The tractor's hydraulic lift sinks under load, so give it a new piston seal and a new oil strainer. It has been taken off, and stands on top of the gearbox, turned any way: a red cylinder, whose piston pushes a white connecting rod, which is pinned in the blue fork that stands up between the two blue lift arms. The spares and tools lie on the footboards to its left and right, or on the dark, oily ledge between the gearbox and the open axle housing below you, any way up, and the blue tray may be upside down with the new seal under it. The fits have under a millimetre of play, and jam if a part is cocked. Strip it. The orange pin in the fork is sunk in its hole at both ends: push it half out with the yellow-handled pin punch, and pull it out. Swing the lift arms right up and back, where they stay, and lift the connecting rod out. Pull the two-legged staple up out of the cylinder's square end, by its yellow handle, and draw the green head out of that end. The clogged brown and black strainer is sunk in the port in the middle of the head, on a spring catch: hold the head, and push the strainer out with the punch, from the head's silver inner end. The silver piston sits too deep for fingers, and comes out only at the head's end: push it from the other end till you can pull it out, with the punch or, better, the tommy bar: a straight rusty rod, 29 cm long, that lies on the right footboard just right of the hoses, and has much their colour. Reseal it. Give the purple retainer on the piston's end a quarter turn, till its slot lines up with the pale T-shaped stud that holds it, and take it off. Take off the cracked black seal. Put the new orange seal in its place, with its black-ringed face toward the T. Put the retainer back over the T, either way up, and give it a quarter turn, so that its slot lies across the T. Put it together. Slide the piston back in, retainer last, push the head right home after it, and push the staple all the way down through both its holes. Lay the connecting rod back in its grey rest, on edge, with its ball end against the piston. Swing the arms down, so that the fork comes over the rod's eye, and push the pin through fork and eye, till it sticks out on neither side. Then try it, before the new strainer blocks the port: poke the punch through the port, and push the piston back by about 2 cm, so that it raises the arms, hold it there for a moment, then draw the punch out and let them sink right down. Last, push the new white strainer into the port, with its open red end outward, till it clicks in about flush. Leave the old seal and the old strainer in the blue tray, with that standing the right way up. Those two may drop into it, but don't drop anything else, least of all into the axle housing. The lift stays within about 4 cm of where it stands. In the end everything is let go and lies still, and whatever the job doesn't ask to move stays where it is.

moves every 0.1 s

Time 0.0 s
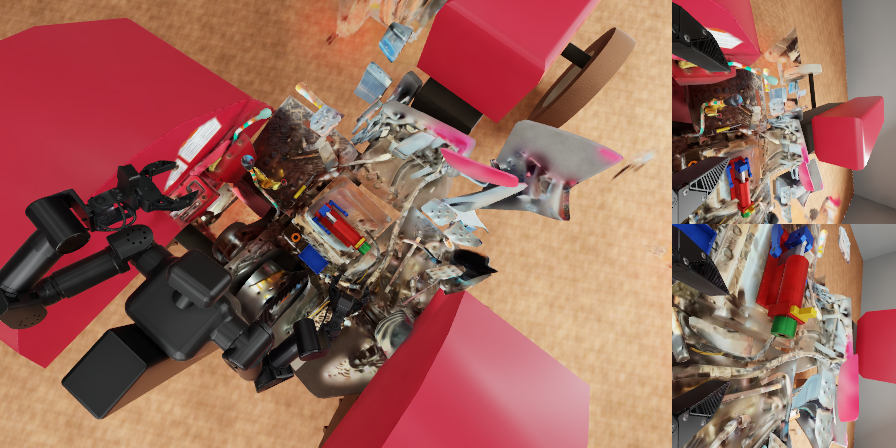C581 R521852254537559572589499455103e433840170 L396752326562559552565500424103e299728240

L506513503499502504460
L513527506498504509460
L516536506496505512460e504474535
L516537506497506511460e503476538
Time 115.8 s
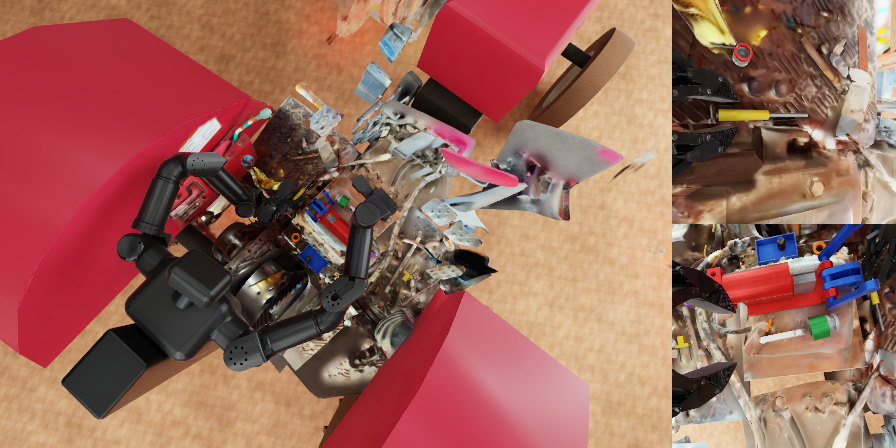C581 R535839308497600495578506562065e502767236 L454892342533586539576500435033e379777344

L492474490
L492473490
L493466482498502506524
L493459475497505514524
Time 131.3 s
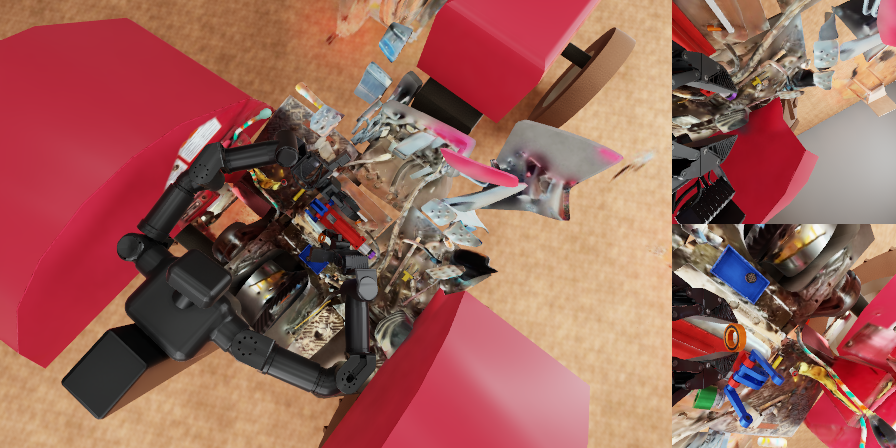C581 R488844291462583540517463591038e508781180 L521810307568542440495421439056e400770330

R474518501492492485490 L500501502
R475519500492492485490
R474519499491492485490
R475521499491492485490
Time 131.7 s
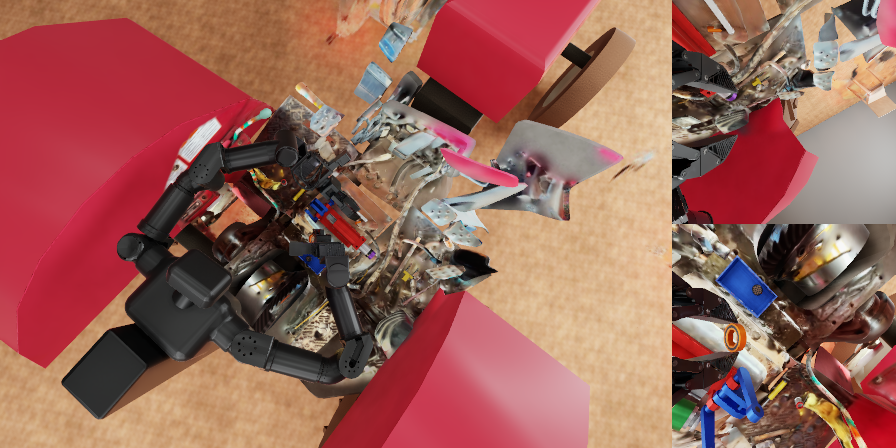C581 R479852291480594526501474597038e509783190 L521811307568542441495421439056e400770330

R475521499492491485490
R476522499493491485490
R476523499493491485490
R477525499494492484490
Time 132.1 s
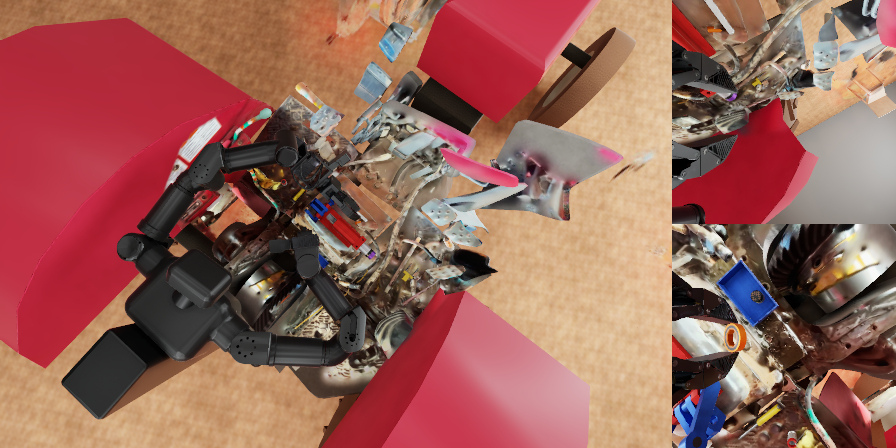C581 R472861291500599515485486598038e509787206 L521811307568542441495421439056e400770330

R478525500495492484490e491516543
R479526500495491484490e488515544
R479528500496492484490
R485529502498494482490
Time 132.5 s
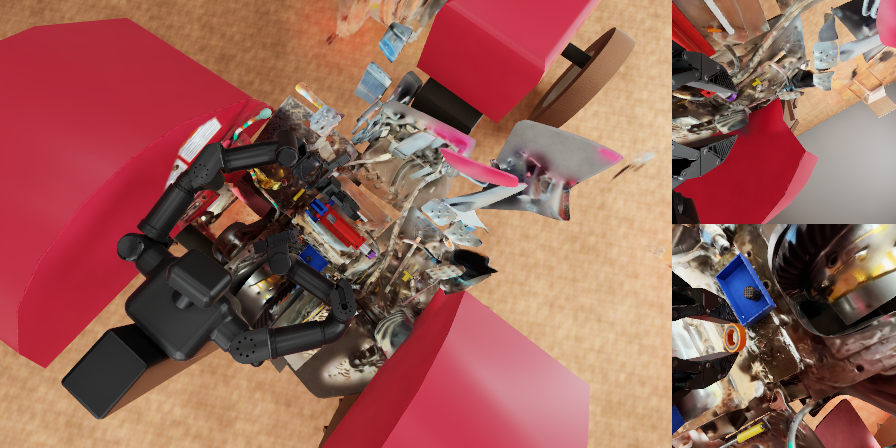C581 R465871292524596511473495596038e504792223 L521811307568542441495421439056e400770330

R488528504500494482490
R493519501499496489490
R497516502500498491490e486496529
R501516507503499489490e482495533
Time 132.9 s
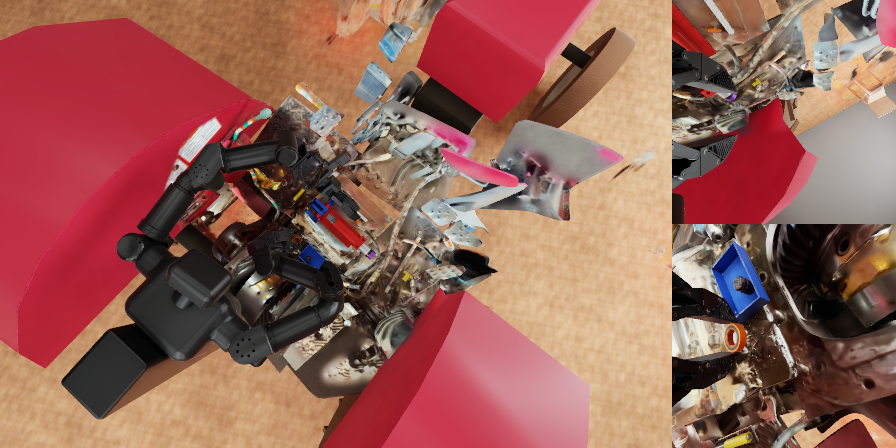C581 R462879293540591514469499595038e497794237 L521811307569542441495421438056e400770330

R499516507503497489490
R500511503501498492490
R500510500500499497490
R500510500
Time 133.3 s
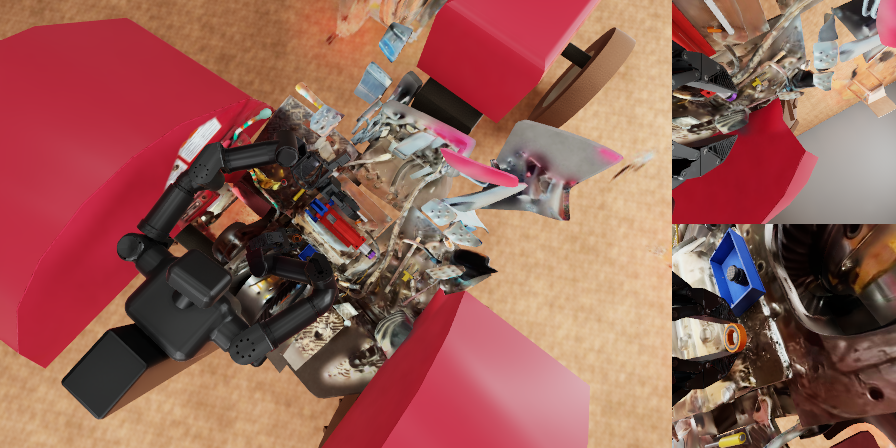C581 R462883295547587517467500594038e492795244 L521811307569542441495421438056e400770330

R501510499e496498506
R501508499e496497507
R501504501
R501505501
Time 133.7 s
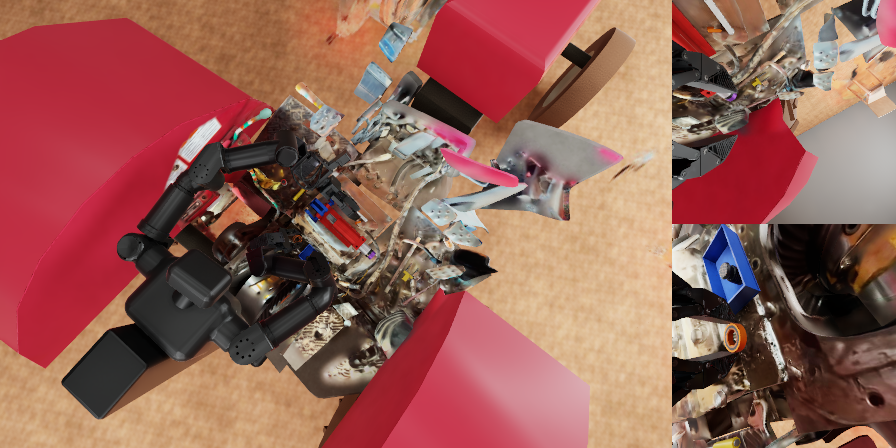C581 R462886295547587517467500594038e491795245 L521811307569542441495421438056e400770330

R500507500
R500507500
R500504499
hold
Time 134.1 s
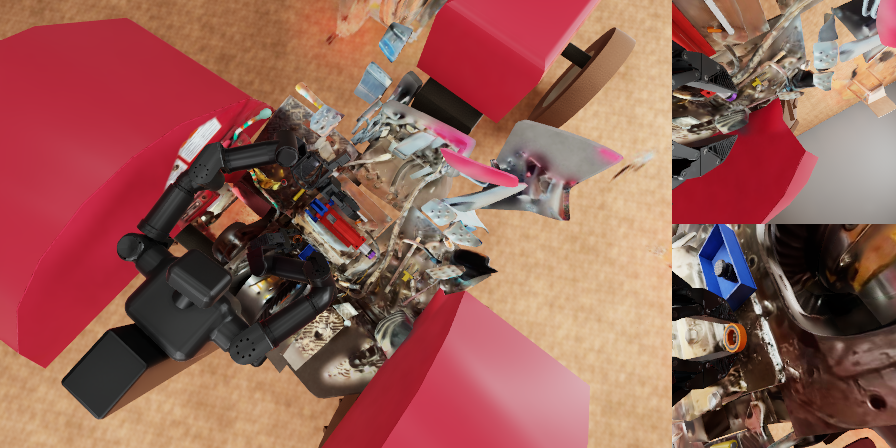C581 R462888295547587517467500594038e491796245 L521811307569542441495421438056e400770330

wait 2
R499503500
R499506500
R500506500
R500506500
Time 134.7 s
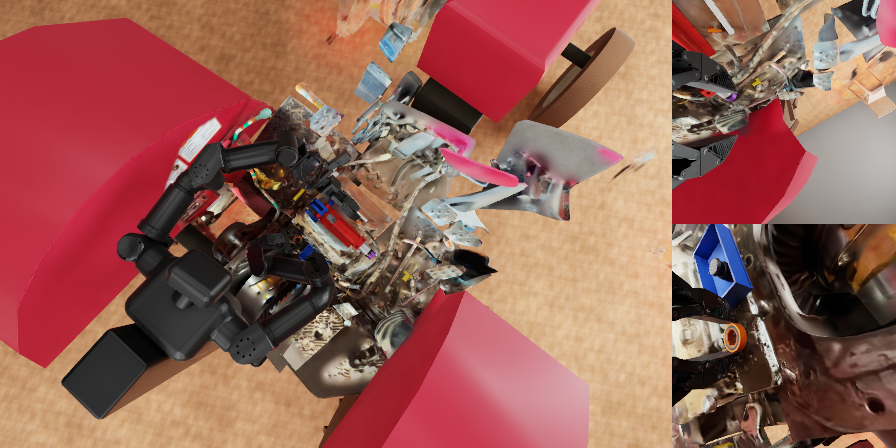C581 R462890294547587516467500594038e491797245 L521811307569542441495421438056e400770330

R500506501
R500506500
R500506500
R500506500
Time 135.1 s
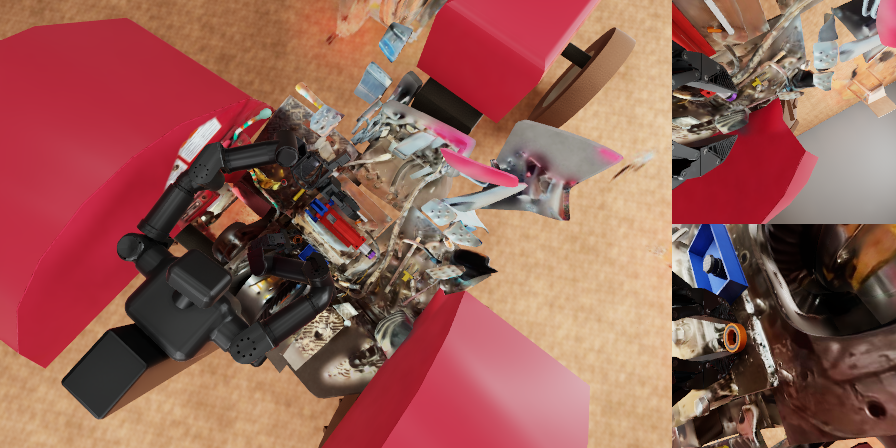C581 R462892295547587517467500594038e490798245 L521811307569542441495421438056e400770330

R500506500
R500500500
R500500500
R500499500
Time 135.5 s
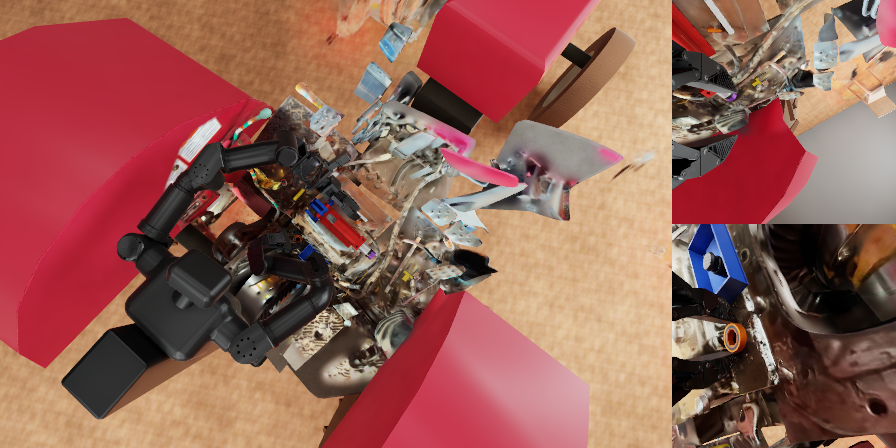C581 R462892295547587517467500594038e490798245 L521811307569542441495421438056e400770330

hold
hold
hold
R500500500501500500520
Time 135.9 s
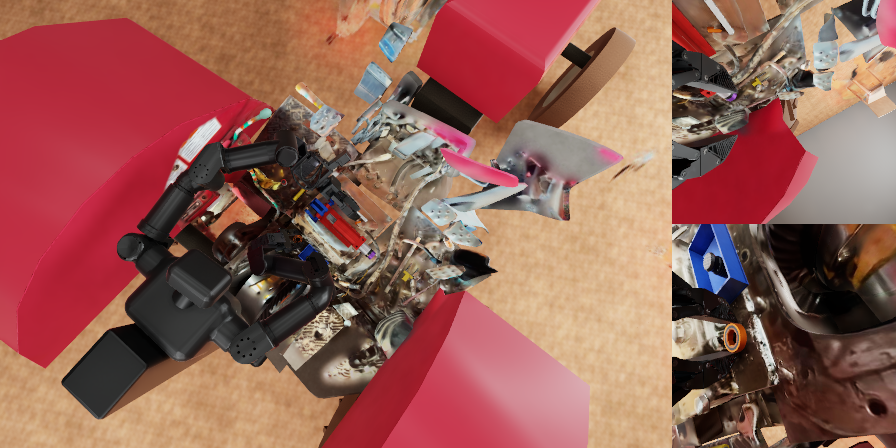C581 R462892295547587517467500594040e490798245 L521811307569542441495421438056e400770330

R500500500501500500520
R500500499500500500516
R500500499500500500506
R501500500
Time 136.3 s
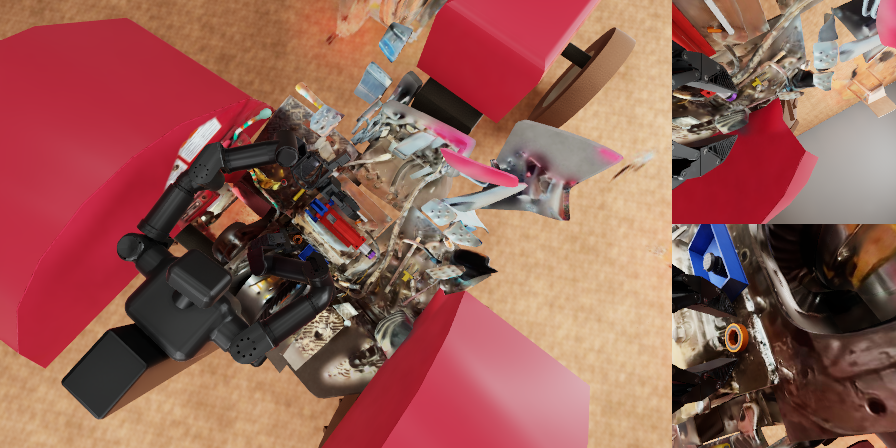C581 R462892295547587517467499594056e490798245 L521811307569542441495421438056e400770330

R501500500
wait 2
R496491498
R490481496
R486475497
R486475498
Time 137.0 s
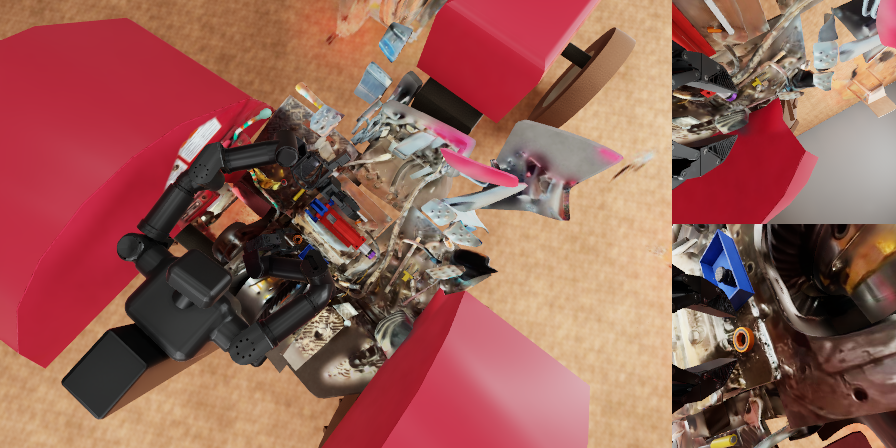C581 R458884293547587516467500594056e491794247 L521811307569542441495421438056e400770330

R505468497503505503500
R524460495505511505500
R537457494506515506500e531466471
R537459494507515507500e529467466
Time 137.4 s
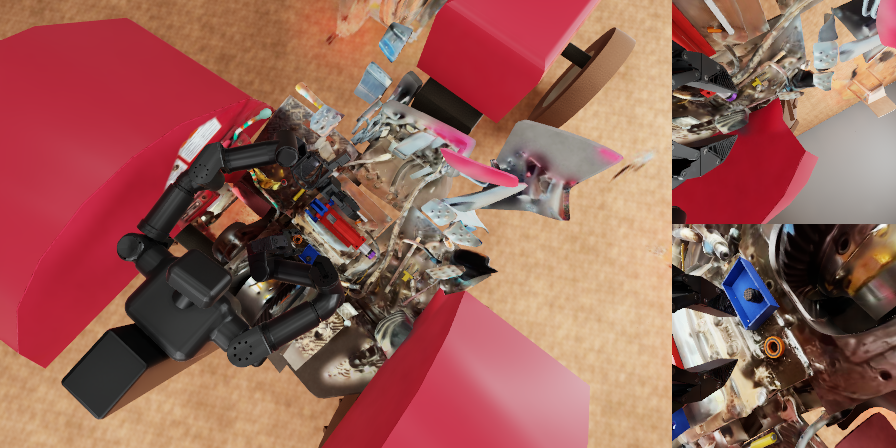C581 R467870290543589514482493598056e498786239 L521811307569542441495421438056e400770330

R539459496508515507500
R540461494507516507500
R541464494507516507500
R540465495508515507500
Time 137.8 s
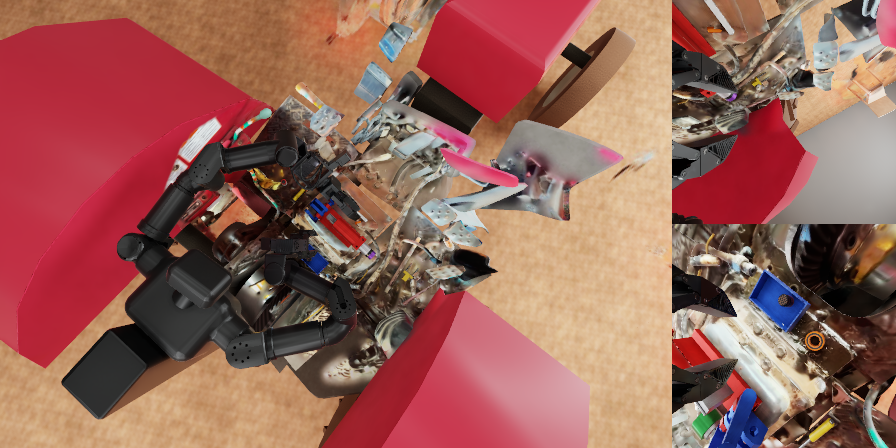C581 R480858287537592513503485599056e507779223 L521811307569542441495421438056e400770330

R541467494508516508500e512486450
R541469494507516507500e508487454
R539471496507514505500
R536477496506513505500
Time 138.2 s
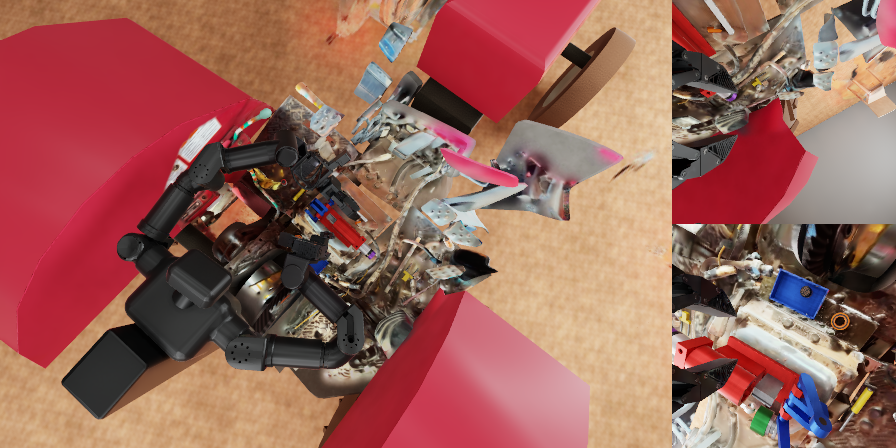C581 R497845283529595514527478594056e511775203 L521811307569542441495421438056e400770330

R528484496505511505500
R529486496505511505500
R532486495505512505500
R529488496505511504500
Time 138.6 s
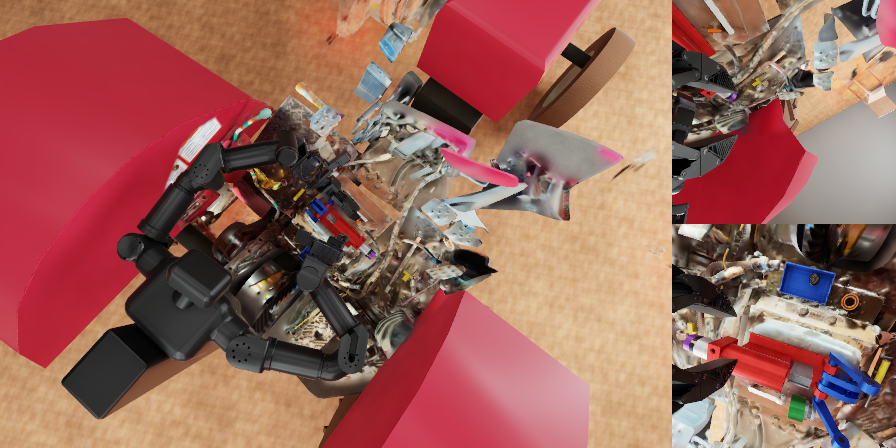C581 R508840281524596515543475587056e511774193 L521811307569542441495421438056e400770330

R528491496505511504500
R529494495504511505500
R529495496504510504500
R523500498503508503500
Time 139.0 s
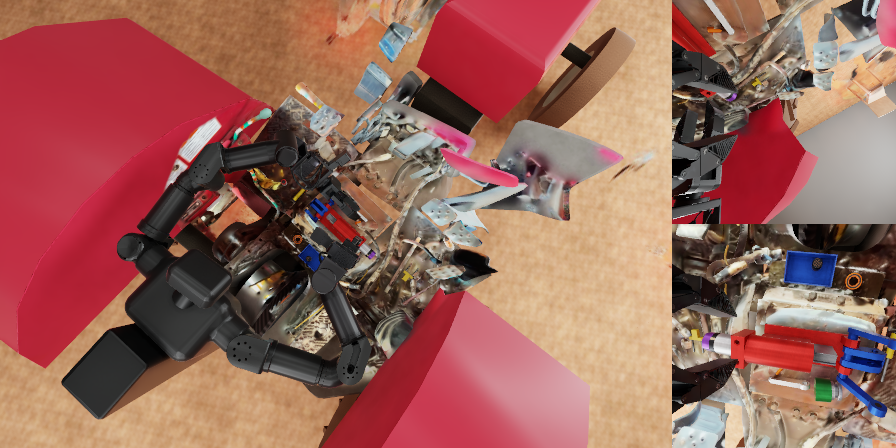C581 R519838280520596518556474579056e510774188 L521811307569542441495421438056e400770330

R518505498502507503500
R514506498502506502500
R512504498502504502500
R510504498501503502500
